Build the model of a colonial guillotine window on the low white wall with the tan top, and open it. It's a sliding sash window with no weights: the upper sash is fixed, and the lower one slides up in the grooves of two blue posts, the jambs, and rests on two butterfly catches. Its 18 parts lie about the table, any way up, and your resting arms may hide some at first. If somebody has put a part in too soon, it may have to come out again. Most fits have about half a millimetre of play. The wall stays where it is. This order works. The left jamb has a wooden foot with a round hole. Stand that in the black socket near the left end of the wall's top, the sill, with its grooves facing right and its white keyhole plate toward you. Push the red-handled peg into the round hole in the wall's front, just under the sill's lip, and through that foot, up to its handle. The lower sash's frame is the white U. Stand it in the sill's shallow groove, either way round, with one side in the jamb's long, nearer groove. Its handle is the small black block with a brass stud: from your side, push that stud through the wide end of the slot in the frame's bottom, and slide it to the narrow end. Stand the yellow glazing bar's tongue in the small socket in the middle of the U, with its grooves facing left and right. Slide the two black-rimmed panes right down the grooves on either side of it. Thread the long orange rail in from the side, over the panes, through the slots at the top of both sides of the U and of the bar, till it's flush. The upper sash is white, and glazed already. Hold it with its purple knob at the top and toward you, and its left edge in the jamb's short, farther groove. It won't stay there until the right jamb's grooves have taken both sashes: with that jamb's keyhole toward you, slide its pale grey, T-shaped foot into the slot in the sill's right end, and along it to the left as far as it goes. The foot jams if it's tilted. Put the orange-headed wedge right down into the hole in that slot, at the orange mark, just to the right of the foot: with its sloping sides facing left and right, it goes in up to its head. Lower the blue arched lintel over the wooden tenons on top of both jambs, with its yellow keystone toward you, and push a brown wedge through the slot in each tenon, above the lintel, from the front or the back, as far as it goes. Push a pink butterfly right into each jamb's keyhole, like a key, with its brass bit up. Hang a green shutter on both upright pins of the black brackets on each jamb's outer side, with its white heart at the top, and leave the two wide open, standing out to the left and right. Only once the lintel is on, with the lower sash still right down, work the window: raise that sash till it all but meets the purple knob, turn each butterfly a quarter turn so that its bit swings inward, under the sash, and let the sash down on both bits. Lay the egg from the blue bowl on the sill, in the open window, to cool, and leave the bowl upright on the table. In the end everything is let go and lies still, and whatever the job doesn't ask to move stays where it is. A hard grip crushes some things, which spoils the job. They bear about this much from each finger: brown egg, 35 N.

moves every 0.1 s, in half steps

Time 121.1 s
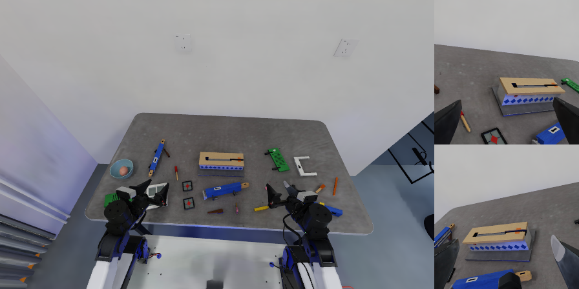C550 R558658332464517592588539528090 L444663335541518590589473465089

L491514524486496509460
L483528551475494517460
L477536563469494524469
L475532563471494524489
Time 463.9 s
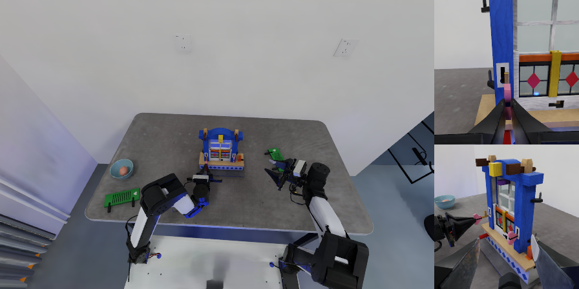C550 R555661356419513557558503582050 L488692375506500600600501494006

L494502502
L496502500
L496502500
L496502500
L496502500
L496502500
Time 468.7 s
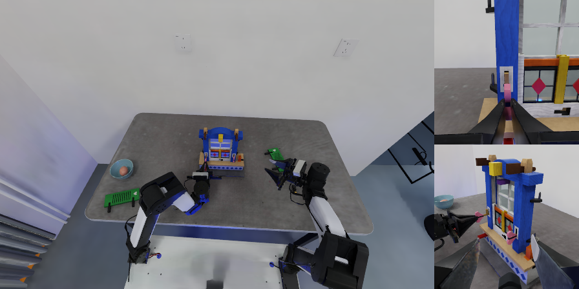C550 R555661357419513558558503581050 L487691378504501600600500496006

L498502496
L498502492
L499502488498500500495
L501500486
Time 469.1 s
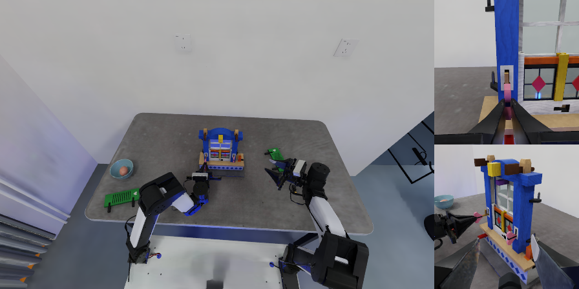C550 R555661357419513558558503581050 L487691377505502600600501495006

L499500490
hold
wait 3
L500502498
L500504496502502500495
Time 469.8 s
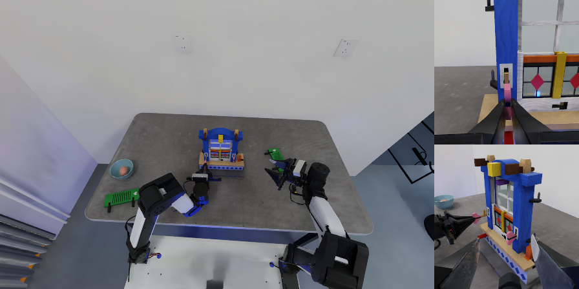C550 R555661357419513558558503581050 L487691376505502600600500495006

L500502502
L502502506
L501500510
L501502510
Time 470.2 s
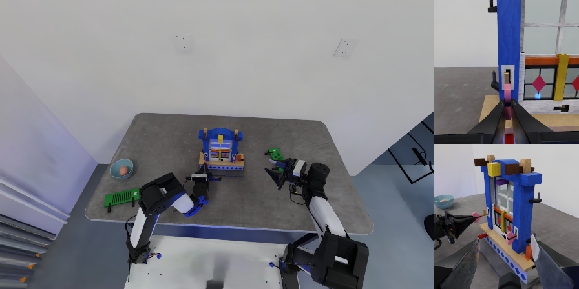C550 R555661357419513558558503581050 L486691377504501600600499496006

L503502510
L503504510
L503504512
L501504512
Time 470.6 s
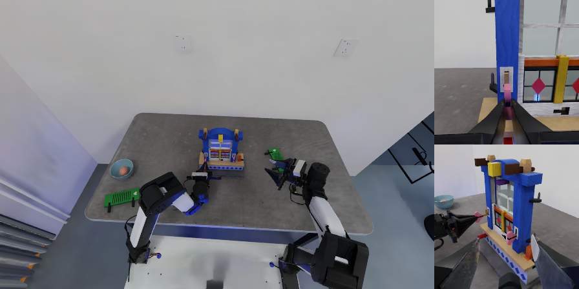C550 R555661357419513558558503581050 L487691378505501600600499495006

L498504508
L498504506
L498504508
L498506506
L498504506
L498504506
L498504506
L500504506
L500504506
L498504506
L498504506
L498504506
L498504506
L500504500
L500504494
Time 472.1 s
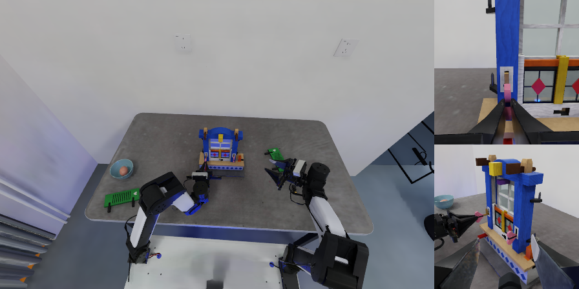C550 R555661357419513558558503581050 L487691378505501600600499495006

L498504494
L497502490496500502495
L499498484
L501500486
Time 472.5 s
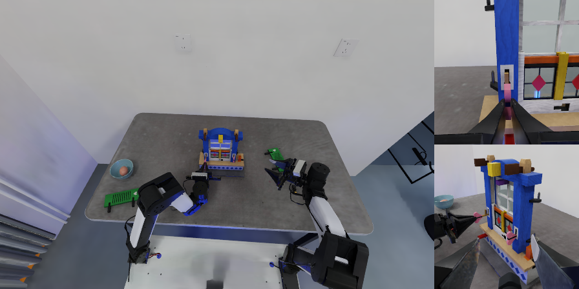C550 R555661357419513558558503581050 L487691377506502600600501494006

L502500492
L500498496
L500498496
L500498496
L500498496
L502498496
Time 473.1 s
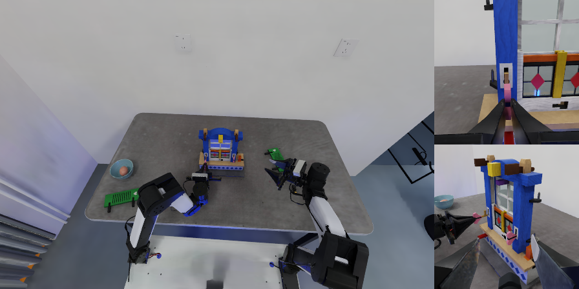C550 R555661357419513558558503581050 L487692376505503600600501495006

hold
hold
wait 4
L498502498
L498504496502500498495
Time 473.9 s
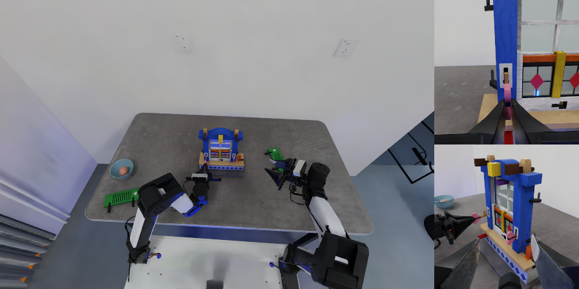C550 R555661357419513558558503581050 L487691376505502600600500495006

L500504498
hold
hold
hold
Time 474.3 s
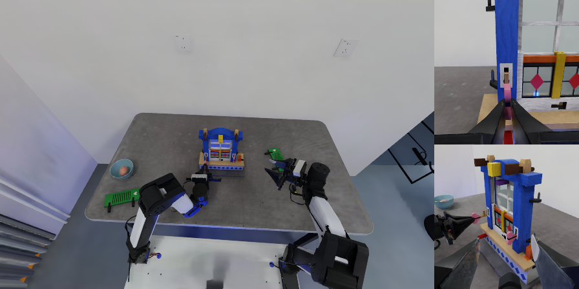C550 R555661357419513558558503581050 L487691376505501600600499495006

hold
L500504500
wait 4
L500500502
L500500506
